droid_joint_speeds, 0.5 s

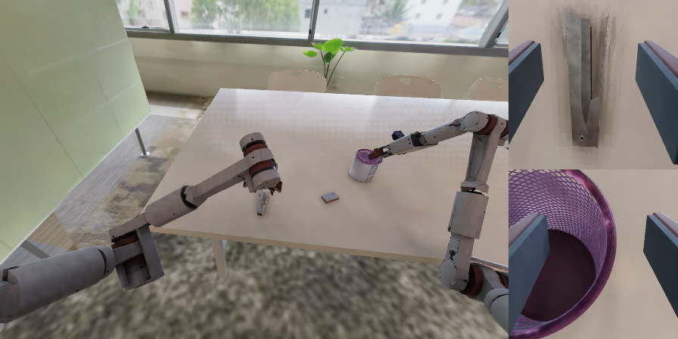R joints 145 -72 -78 -80 21 101 -22, 759 -458 93, 63 13 -76, 20 -98 0, 48. L joints -136 -106 156 -95 -12 110 -62, 601 -33 76, 49 -11 -87, -21 -98 1, 47. Torso joints 633. Base. Head 0 40. Camera 111 1 569, 77 -1 -64, -1 -100 0

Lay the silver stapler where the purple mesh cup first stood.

[0.00, 0.00, 0.00, 0.00, 0.00, 0.00, 0.00, 0.00, 0.21, 0.05, 0.04, 0.03, 0.17, -0.13, 0.06, 0.38, 0.000, 0.000, 0.000, 0.000, 0.00, 0.00]
